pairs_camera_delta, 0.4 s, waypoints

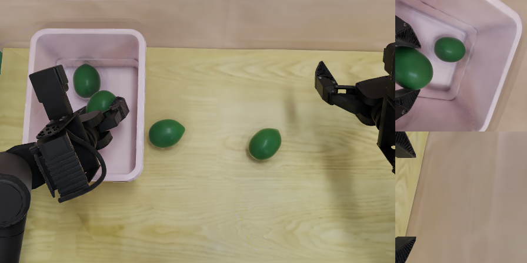R 266 -132 830, -15 -63 76, 98 -20 3, 108. L -179 -44 914, 6 -36 93, 95 -27 -16, 63. Camera 971, 0 -22 -98

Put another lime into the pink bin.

L: position x=+0 y=-12 z=+34 rotation rx=-4.1 ry=-0.8 rz=-1.3 grip=-26
